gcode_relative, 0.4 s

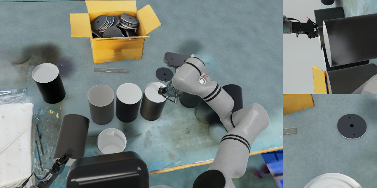R 425 -294 153, 36 -10 -93, -28 -96 -1, 6. L 240 102 144, 77 -63 -9, 3 18 -98, 7. Camera -19 -9 889, 52 -20 -83, -19 -97 12

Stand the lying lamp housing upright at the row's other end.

T1 G91 G1 X0.0 Y0.0 Z0.0 A0.0 B0.0 C0.0 S0.0
T2 G91 G1 X-0.3 Y-0.1 Z0.1 A0.0 B0.0 C0.0 S0.0
